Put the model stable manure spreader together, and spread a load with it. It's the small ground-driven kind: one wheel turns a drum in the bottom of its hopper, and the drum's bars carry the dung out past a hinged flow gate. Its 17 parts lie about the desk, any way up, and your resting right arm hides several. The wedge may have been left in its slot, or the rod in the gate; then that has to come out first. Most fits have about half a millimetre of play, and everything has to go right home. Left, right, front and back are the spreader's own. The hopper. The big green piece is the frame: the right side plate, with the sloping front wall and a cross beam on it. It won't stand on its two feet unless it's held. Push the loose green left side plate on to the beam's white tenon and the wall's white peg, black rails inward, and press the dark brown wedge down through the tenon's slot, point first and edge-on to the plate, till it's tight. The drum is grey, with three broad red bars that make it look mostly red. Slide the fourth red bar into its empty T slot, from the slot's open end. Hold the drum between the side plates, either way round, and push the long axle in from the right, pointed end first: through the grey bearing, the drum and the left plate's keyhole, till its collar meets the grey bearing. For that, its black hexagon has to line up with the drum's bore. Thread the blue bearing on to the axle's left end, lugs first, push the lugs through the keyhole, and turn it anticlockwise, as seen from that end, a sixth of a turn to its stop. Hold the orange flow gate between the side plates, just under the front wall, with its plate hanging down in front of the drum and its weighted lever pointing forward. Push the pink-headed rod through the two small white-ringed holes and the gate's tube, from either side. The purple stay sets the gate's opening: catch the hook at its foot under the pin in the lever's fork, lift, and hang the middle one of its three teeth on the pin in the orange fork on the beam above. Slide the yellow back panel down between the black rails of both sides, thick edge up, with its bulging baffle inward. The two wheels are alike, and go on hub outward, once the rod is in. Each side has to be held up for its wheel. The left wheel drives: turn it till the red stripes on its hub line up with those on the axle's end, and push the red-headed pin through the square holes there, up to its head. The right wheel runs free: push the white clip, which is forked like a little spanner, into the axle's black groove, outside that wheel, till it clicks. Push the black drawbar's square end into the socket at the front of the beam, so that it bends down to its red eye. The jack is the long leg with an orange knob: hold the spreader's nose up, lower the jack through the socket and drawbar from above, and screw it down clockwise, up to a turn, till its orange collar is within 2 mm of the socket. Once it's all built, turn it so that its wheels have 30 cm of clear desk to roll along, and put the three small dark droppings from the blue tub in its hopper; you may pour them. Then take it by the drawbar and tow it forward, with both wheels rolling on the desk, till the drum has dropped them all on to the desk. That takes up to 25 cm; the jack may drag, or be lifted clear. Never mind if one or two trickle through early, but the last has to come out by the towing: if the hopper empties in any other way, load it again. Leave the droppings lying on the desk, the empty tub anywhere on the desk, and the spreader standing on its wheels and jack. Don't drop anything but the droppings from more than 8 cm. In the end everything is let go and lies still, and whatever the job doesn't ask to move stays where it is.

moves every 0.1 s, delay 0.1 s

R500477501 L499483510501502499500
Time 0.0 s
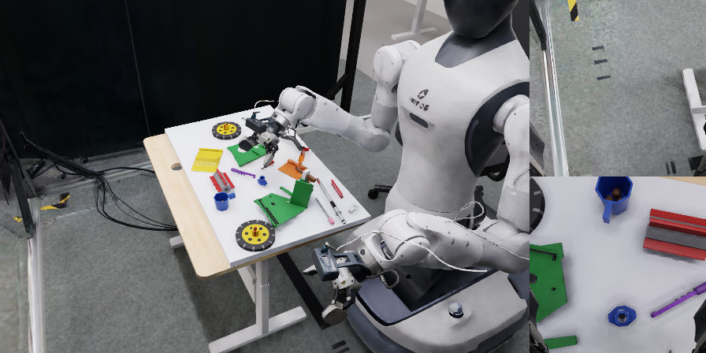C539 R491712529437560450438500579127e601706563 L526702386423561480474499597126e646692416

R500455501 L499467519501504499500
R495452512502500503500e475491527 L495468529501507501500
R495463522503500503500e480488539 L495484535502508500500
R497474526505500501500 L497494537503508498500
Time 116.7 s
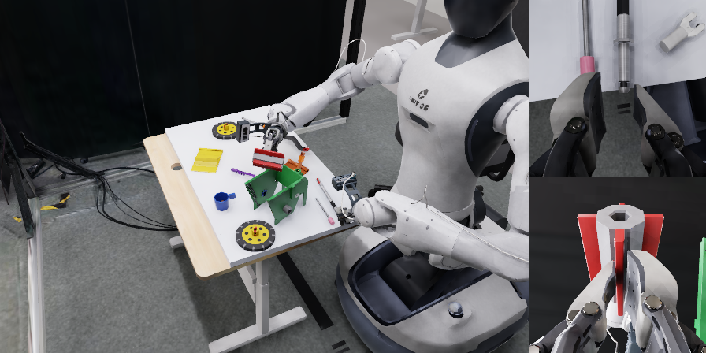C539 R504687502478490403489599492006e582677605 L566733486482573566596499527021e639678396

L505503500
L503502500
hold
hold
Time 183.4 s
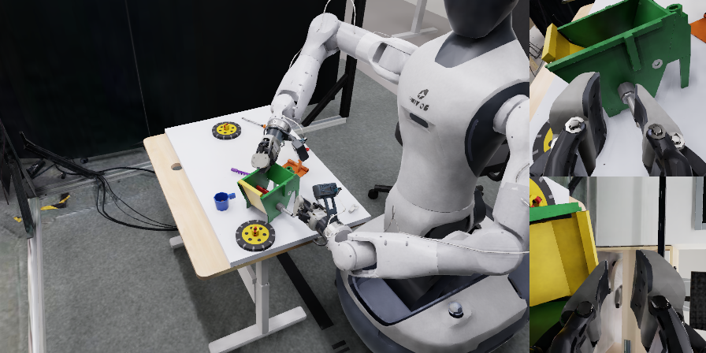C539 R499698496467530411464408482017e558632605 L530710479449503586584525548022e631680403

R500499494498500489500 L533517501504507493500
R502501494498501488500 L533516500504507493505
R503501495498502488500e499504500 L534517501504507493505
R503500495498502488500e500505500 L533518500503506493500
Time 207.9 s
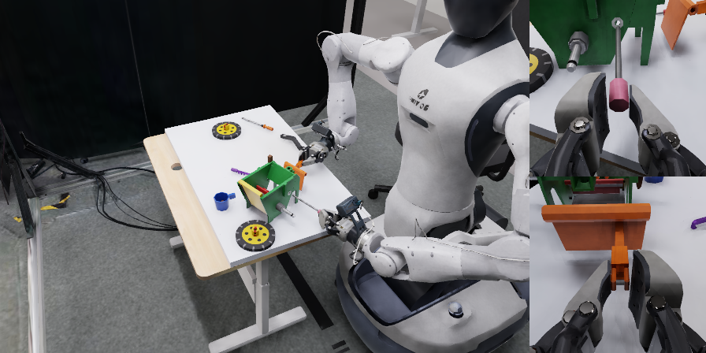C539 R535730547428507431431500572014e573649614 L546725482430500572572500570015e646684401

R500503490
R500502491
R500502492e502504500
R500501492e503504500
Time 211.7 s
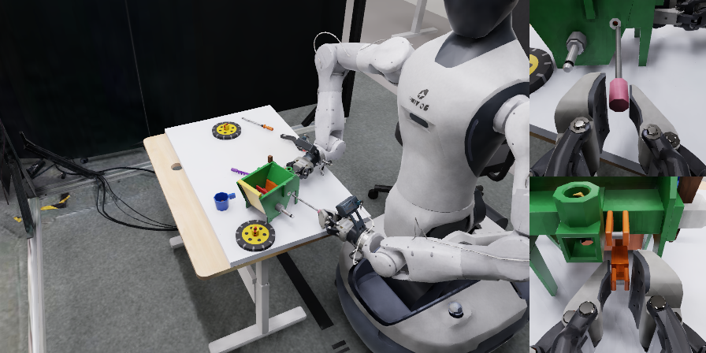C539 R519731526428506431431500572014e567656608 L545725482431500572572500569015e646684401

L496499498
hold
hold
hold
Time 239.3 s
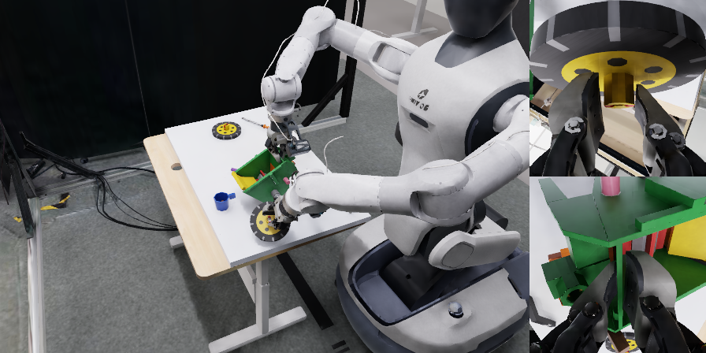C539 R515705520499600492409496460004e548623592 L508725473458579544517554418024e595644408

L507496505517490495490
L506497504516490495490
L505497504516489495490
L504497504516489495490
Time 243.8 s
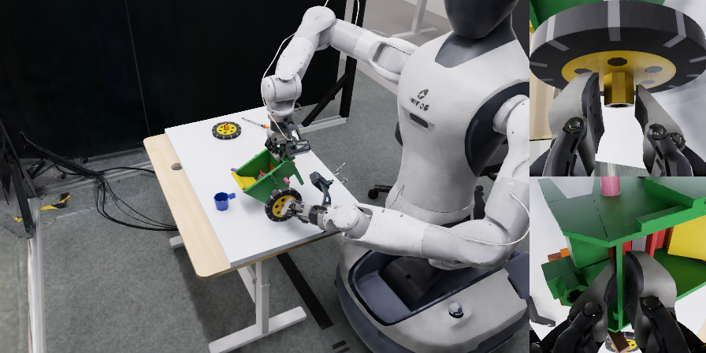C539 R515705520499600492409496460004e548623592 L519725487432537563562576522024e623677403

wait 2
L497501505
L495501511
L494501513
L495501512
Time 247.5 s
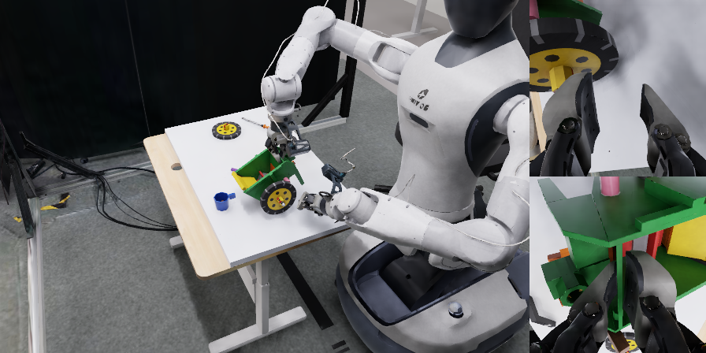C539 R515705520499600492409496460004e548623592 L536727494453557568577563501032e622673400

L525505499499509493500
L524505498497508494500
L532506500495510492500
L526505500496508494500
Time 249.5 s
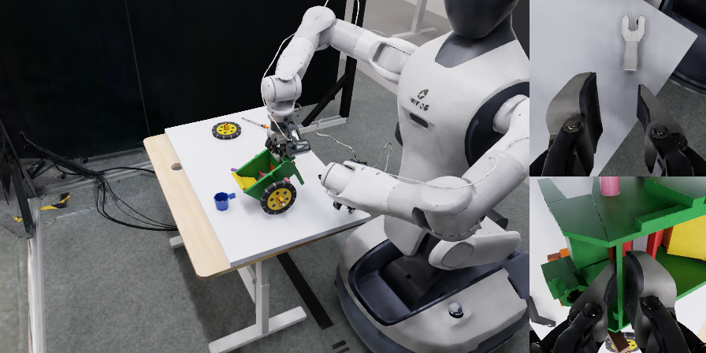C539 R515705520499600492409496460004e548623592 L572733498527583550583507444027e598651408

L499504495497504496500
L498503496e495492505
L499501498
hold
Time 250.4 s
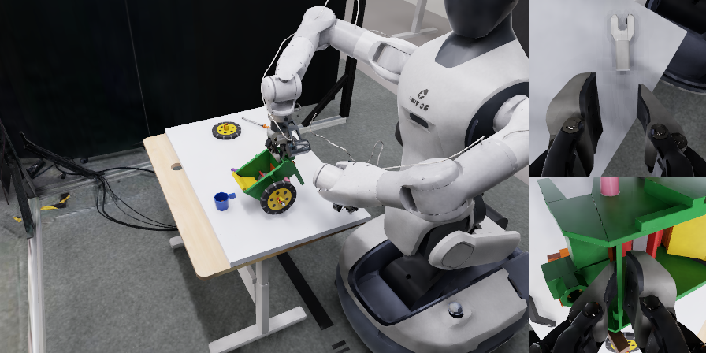C539 R515705520499600492409496460004e548623592 L572735497533582546580501441027e592644414

L508509507e493490510
L505505505e490483511
L502506498
L502507499
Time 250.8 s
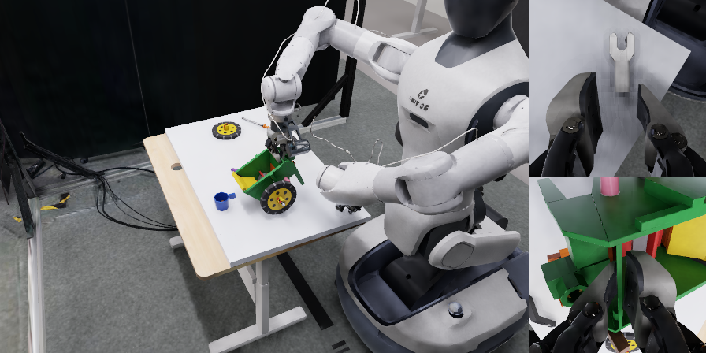C539 R515705520499600492409496460004e548623592 L575738500533582546581501441027e590642417

L503507503e494492510
L503507504e493489512
L502507500
L500505499
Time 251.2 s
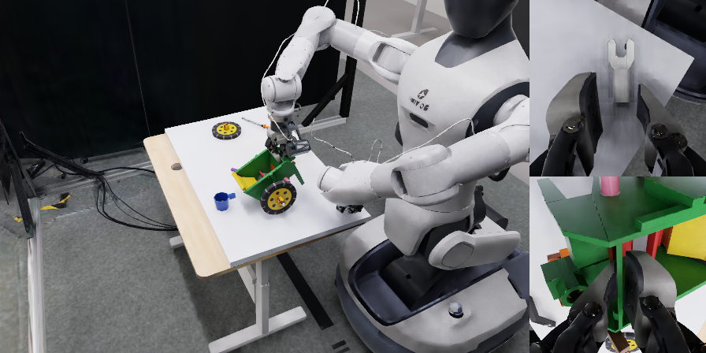C539 R515705520499600492409496460004e548623592 L576741501533582546581501441027e589640420

L500502500500499500474
L500501500500499500474e498495504
L501500500500500500486e498494504
L501500499499501500489
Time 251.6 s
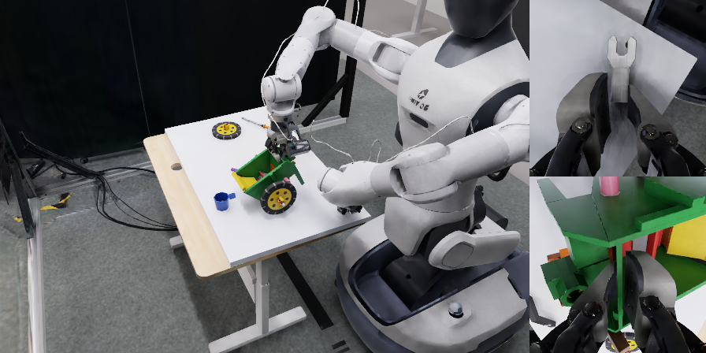C539 R515705520499600492409496460004e548623592 L576741501533582546581501441012e588639421

L501500499500500500489
L501500500500500500489
L500501499
hold
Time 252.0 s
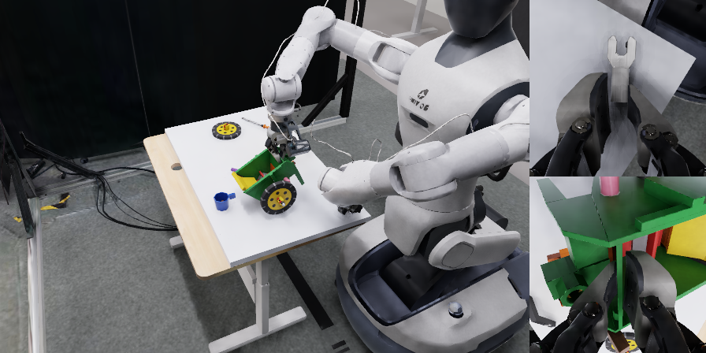C539 R515705520499600492409496460004e548623592 L576741501533582546581501441012e588638421

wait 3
R501501493500501502498 L500485500
R503503487499502504498 L500470500
R504502488 L499474501
R504502489499501501498 L499474500501499500490e498474499
R503502487499503503497 L500468500501499499490e499468498
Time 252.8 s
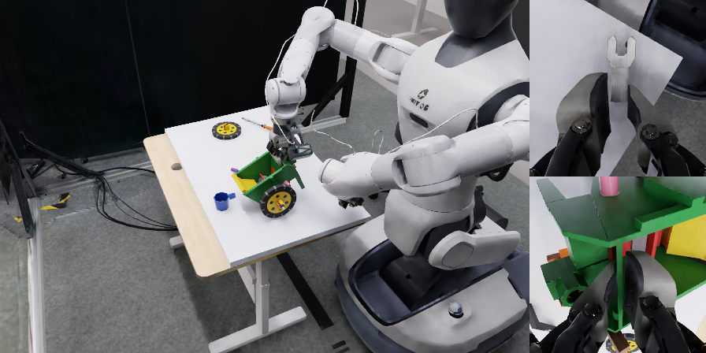C539 R515706516495599491408492463004e547623590 L576731501533582547582500442012e588631419

R504502488499502502497 L498472498500500500490
R505502486499501502497 L497482497505494496490
R504503483499502504497 L495489496510489492490
R506503481499502504497 L493495495511486490490e506505486
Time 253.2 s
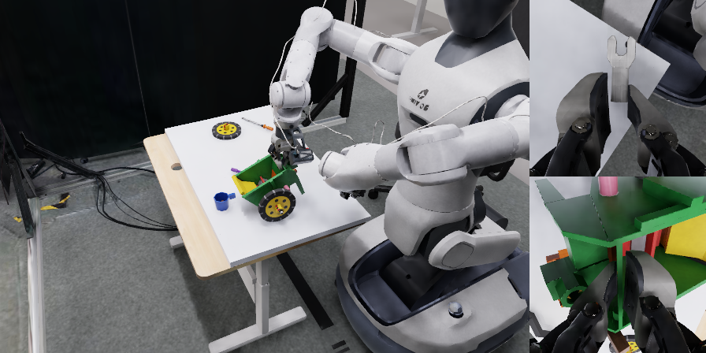C539 R516707511490599490407487466004e546622588 L575723501534578553584499446012e588625417

R506503481499503504497 L494498496511486490490e505506489
R505503481499503504497 L494501492510487491490
R505504482499502504498 L493500493510486491490
R505504482499502504497 L493500494510486491490
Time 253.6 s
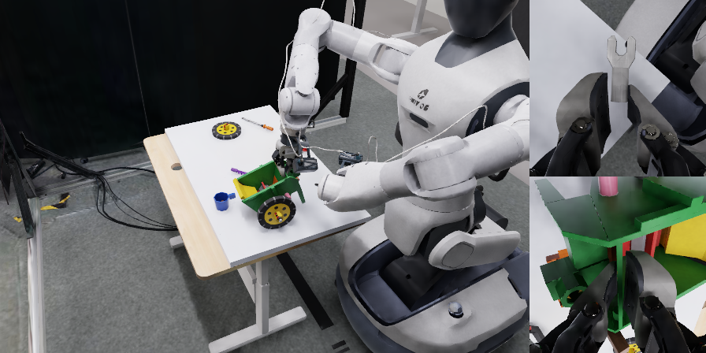C539 R517708504483598490406481471004e543622582 L573721499532563570593494463012e591630411

R505504482499502504498 L493499495511487490490
R504502489 L493500495511486490490e507514491
R502501496 L493500495510486491490e507512491
L494501493509487491490
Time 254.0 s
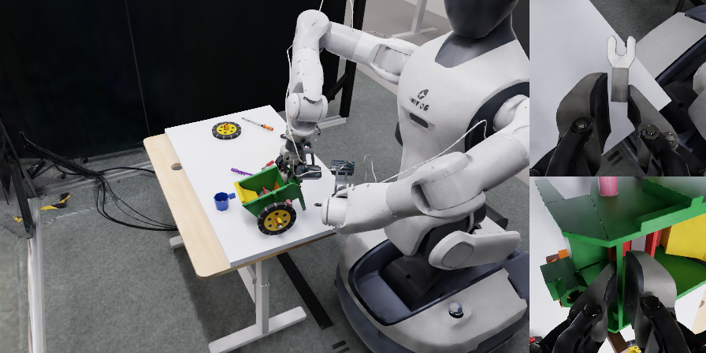C539 R519709498479597489407477473004e541621578 L570720498525547585597485480012e595636406

L493500494510486490490
L493500494510486490490
L493499494510486490490
L492498495510486490490
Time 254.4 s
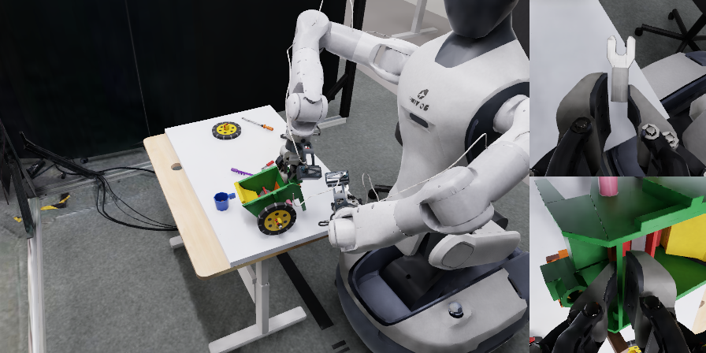C539 R519709498479597489407477473004e541621578 L567720495513531594596473496012e599642402

L492498495510486490490
L492499495509486489490
L492499494509487488490e507509496
L492498494508487488490e506507497
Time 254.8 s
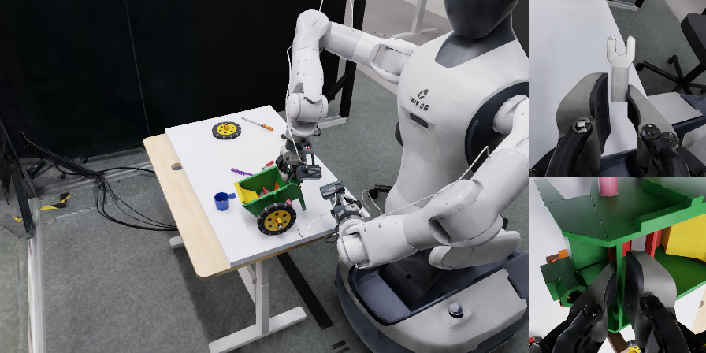C539 R519709498479597489407477473004e541621578 L563719493497517598590457510012e603648399

L492500494507487488490
L494499495508488488490
L494499495508488488490
L493499495507488487490
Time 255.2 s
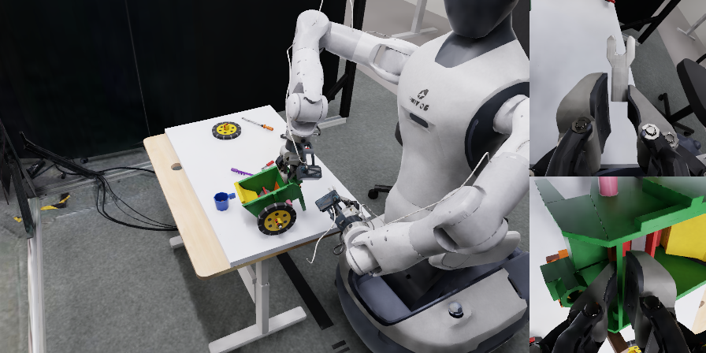C539 R519709498479597489407477473004e541621578 L559718491480508598578441520012e606651397

L493499495507488486490
L494499495507488486490
L494499495506489486490
L494499495506489486490
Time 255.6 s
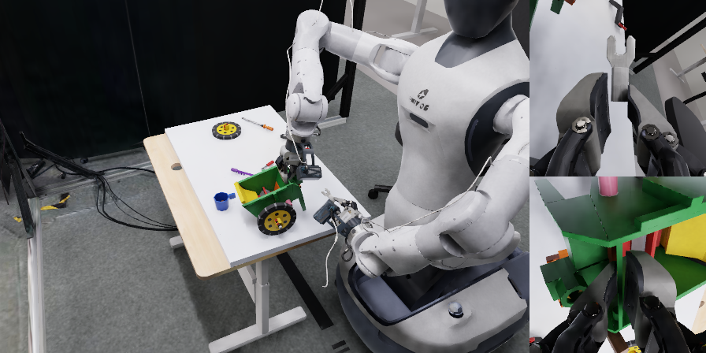C539 R519709498479597489407477473004e541621578 L555718488464504593560424526012e608652395

L493498495506489486490e510502492
L493498494505489486490e511501491
L492496494506489486490
L492496495506490485490
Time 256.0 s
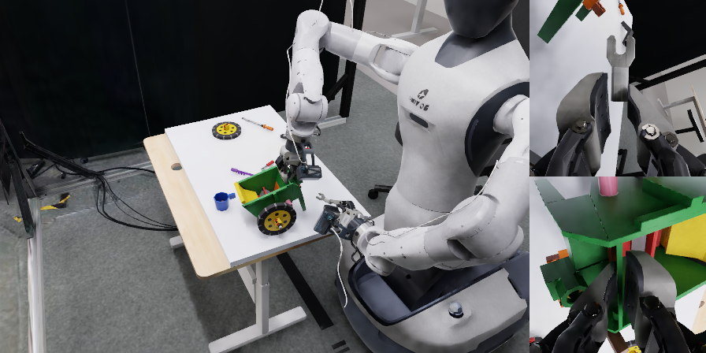C539 R519709498479597489407477473004e541621578 L551718485450506586537412528012e611652392

L492497495505490485490
L493496495504491485490
L493497495505491484490e509496491
L492496495505491484490e510496491
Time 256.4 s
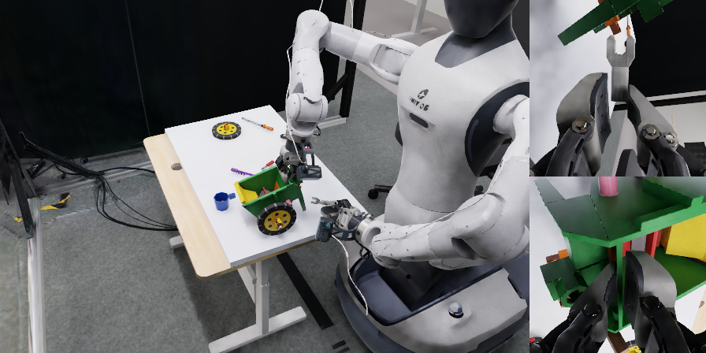C539 R519709498479597489407477473004e541621578 L547718483440514579512404526012e612649390

L491495494505491484490
L491494495504492485490
L490494494504492485490
L490494495505492484490
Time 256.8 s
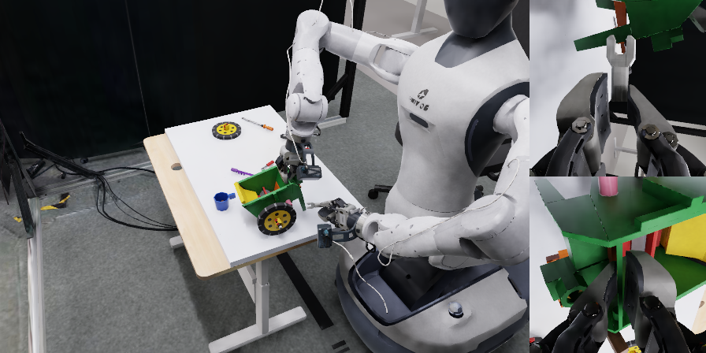C539 R519709498479597489407477473004e541621578 L544718480434525571484403520012e615647387

L489494495505492484490
L488494495505492484490e505496495
L488494494504492484490e506497495
L487494494505493484490
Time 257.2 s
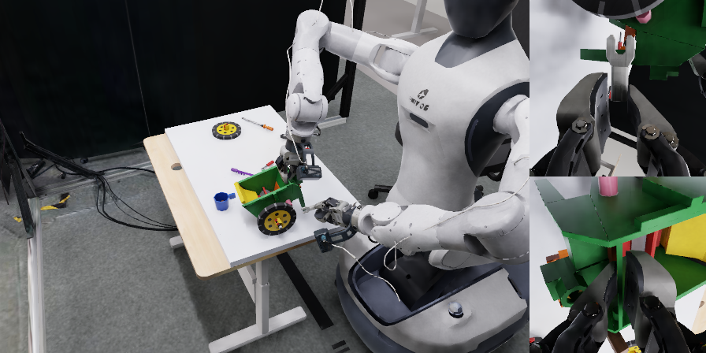C539 R519709498479597489407477473004e541621578 L540718477434538565458410511012e615644385

L487493495505493485490
L484493493505493485490
L484494493505493484490
L482494493505493484490
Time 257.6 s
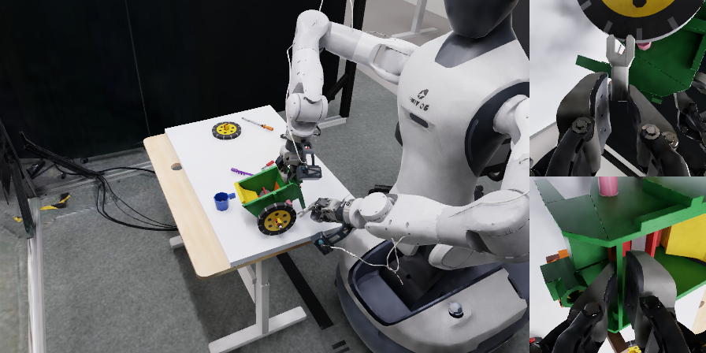C539 R519709498479597489407477473004e541621578 L535717475439550561436423499012e615642385

L481493494505493484490
L479493494504494486490
L479494494504495488490e494502505
L483495495503495491490e495504504
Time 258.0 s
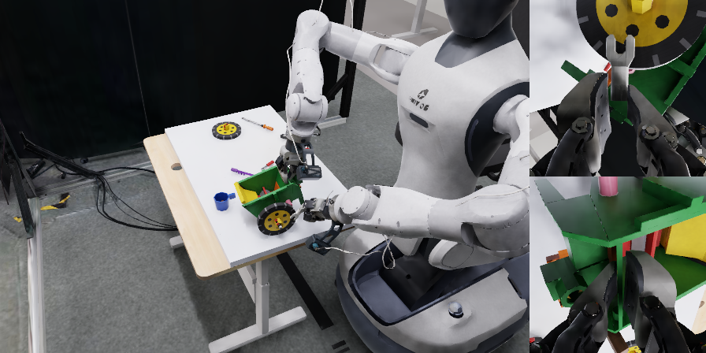C539 R519709498479597489407477473004e541621578 L529716472447561559420441489012e612640386

L487498496502496494490
L490500499502498495490
L491501498502498496490
L492500498501498497490
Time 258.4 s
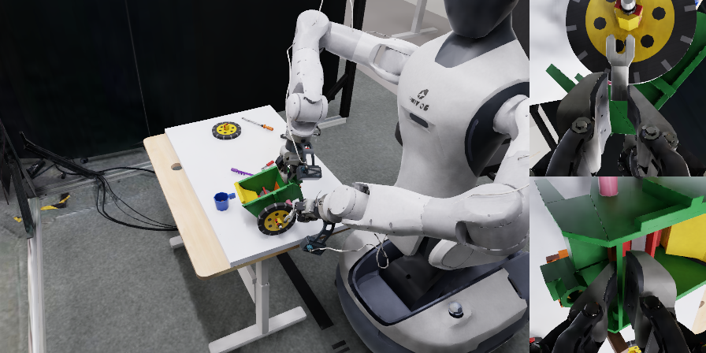C539 R519709498479597489407477473004e541621578 L524716471450564558416449483012e610641388

L493501499501499497490
L493501500502499497490
L492500499502498497490
L495500499
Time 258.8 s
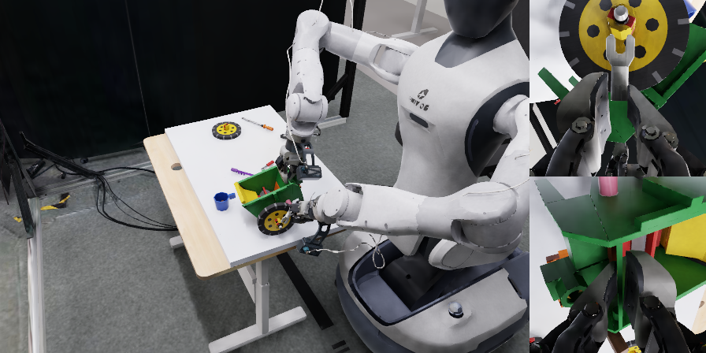C539 R519709498479597489407477473004e541621578 L521717470452565558414453481012e609642390

L498499500
hold
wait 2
L499502500501500499490
L499505500502501499490
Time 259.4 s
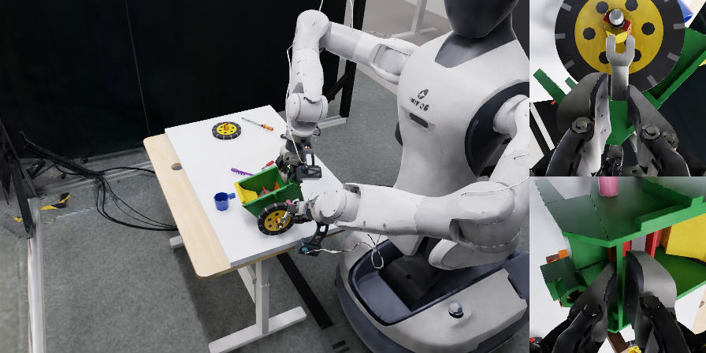C539 R519709498479597489407477473004e541621578 L520717470452566558413455480012e608642391

L499505499
L500503499
hold
hold
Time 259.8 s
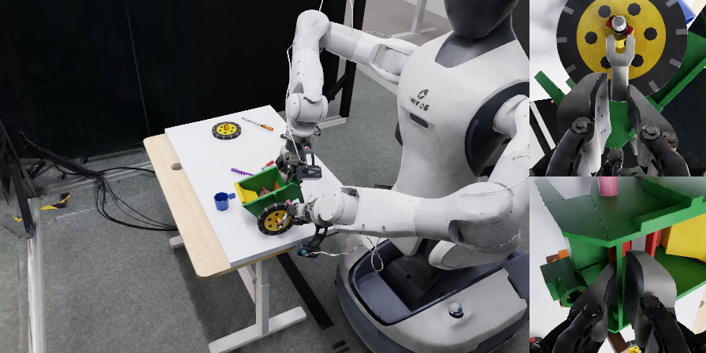C539 R519709498479597489407477473004e541621578 L520718470453565560413455479012e608643391

hold
L499503501
L497505502
L497505502
L497504502
L497504501
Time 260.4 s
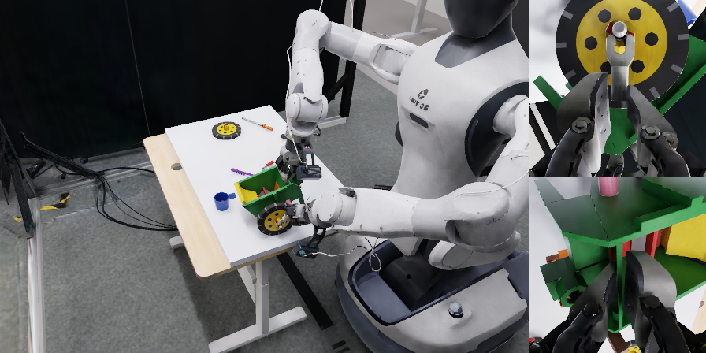C539 R519709498479597489407477473004e541621578 L519720470453565559413455480012e607644392

L498504500
L499504499
L500504499
L501503498
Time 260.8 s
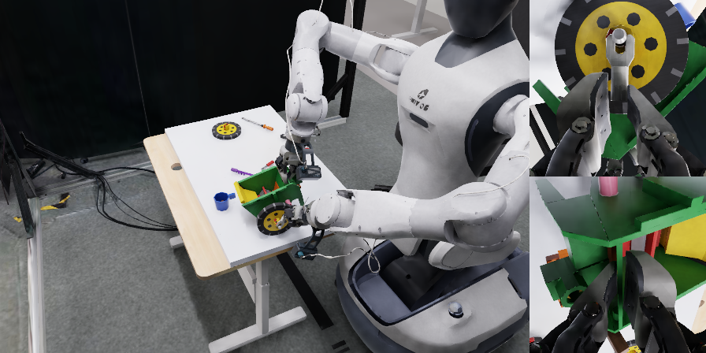C539 R518709498479597489407477473004e541621578 L518721470453565560413455479012e607644393

L501504498
L501504498
L501504498
L501503498
